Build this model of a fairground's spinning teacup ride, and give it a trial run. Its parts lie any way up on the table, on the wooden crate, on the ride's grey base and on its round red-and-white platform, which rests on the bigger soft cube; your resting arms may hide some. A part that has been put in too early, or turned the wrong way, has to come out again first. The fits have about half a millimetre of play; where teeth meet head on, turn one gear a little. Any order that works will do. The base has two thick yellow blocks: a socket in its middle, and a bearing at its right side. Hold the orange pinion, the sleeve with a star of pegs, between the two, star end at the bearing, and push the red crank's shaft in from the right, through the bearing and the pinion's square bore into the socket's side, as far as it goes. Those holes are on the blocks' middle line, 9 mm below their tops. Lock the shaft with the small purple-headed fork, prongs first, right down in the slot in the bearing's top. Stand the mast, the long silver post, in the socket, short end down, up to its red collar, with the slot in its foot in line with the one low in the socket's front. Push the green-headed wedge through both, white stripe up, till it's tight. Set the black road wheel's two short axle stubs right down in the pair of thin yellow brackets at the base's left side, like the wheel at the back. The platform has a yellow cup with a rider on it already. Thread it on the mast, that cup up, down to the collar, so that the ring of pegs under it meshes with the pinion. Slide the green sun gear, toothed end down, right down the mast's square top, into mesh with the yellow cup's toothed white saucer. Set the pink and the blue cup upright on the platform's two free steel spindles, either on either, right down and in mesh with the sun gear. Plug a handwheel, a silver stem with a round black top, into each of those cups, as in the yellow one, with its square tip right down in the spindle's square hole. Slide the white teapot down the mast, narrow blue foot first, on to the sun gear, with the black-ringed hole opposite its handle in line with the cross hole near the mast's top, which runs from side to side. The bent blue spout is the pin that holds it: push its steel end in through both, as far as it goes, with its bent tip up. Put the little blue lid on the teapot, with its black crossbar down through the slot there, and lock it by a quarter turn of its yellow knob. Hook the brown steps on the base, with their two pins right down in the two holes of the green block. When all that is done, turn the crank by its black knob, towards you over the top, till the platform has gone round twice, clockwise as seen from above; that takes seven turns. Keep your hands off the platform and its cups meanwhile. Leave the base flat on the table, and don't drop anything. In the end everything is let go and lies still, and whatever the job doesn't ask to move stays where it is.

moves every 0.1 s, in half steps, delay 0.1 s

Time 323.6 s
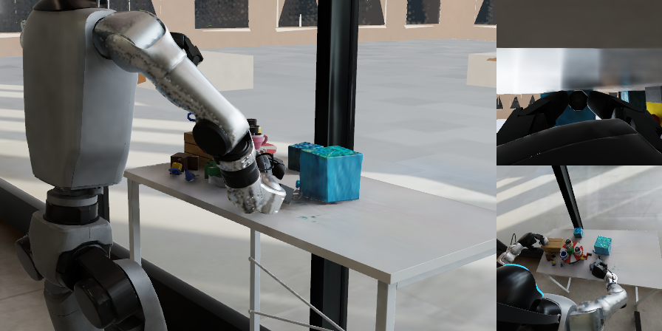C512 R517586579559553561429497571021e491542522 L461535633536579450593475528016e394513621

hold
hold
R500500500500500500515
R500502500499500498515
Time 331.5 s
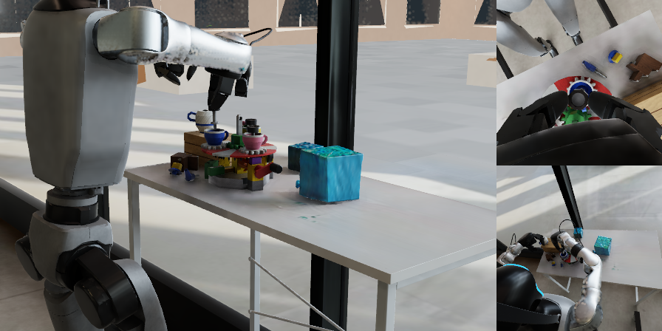C512 R482548620461592491478500598022e492516556 L461535633536579450593475528016e394513621

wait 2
R501500502500514503490
R503502500498528507490
R502502499498546507490
R502504496500558506490
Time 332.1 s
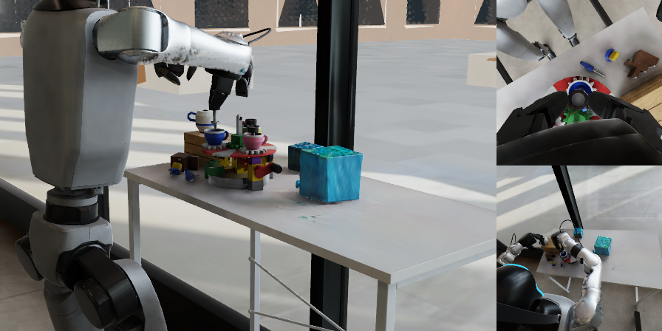C512 R482548620459591495488500599022e492516556 L461535633536579450593475528016e394513621

R502502496500564503490
R502502496501566502490
R503502497500564500490
R505502496500564500490
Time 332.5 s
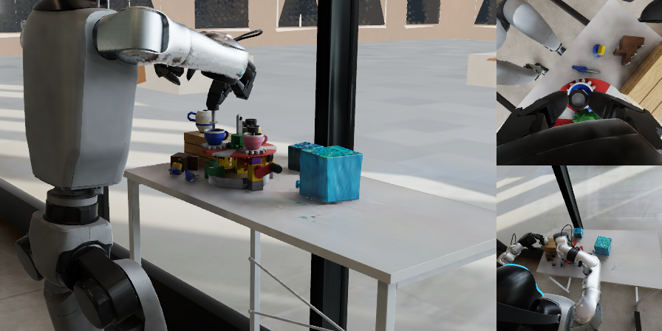C512 R482548620458590512528500596022e489518558 L461535633536579450593475528016e394513621

R507502496500554500490
R509500498502544499490
R511500498500526497490
R509500498499512496490
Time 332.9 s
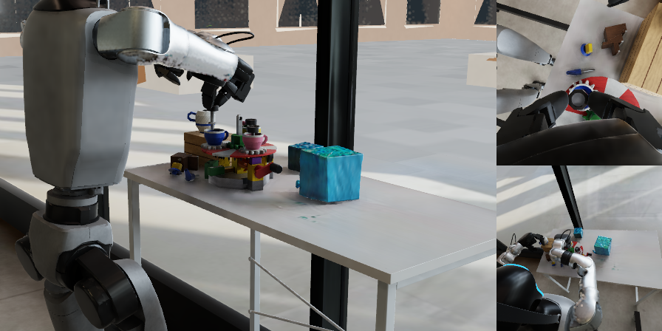C512 R482548620461590521550501586022e486519561 L461535633536579450593475528016e394513621

R507498499
R506500500
R503502500
R503502500
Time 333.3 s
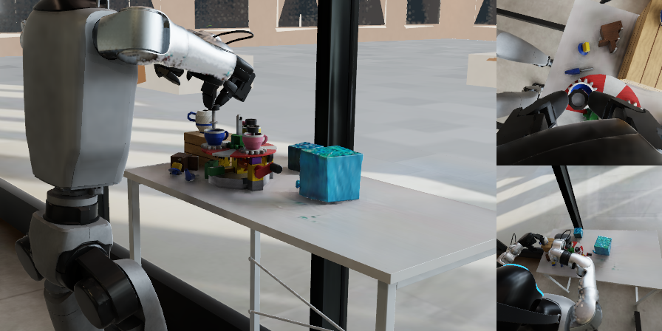C512 R483548620462590523553501585022e485519561 L461535633536579450593475528016e394513621

hold
hold
hold
hold
